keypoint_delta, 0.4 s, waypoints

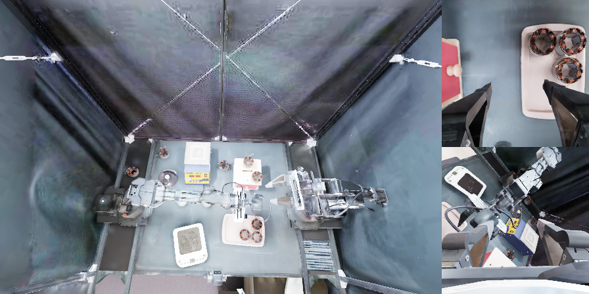R 199 747 171, -89 46 3, -33 -69 65, 65. L 131 998 157, 47 88 -2, -4 0 -100, 64. Camera 1151, 1 90 44, 100 -1 0

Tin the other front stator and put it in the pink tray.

R500500500502503497498497503 L510458626547482527508482533
